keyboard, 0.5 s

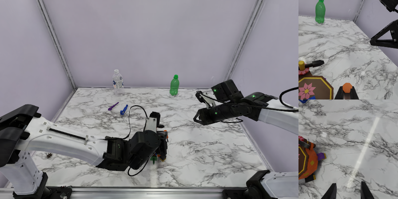R 226 475 439, -39 79 47, 89 19 41, 28. L 66 472 352, 58 32 75, 81 -34 -48, 11. Camera 659, 1 64 77, 100 -1 0

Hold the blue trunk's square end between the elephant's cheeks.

R> a55 r19 w4 k6 j19 x1 L> a23 r15 w7 k6 q6 l19 x11
